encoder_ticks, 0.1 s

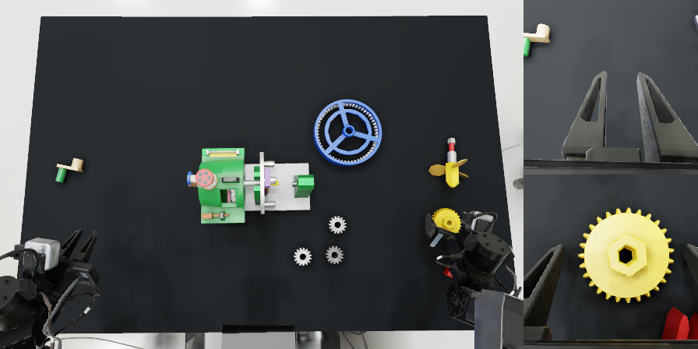R joints -24 88 -18 -47 9 5, 321 -442 17, 63 -21 -75, -32 -95 0, 90. L joints 24 50 -34 -4 -32 10, 297 340 191, 78 -12 -61, -15 -99 0, 21. Camera 325 3 853, 14 0 -99, 0 -100 0
1780,3051,1845,1518,2152,2107,90,2322,2622,1665,2008,1688,2160,21

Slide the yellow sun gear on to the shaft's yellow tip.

1780,3051,1845,1518,2152,2107,90,2322,2622,1665,2008,1688,2160,21
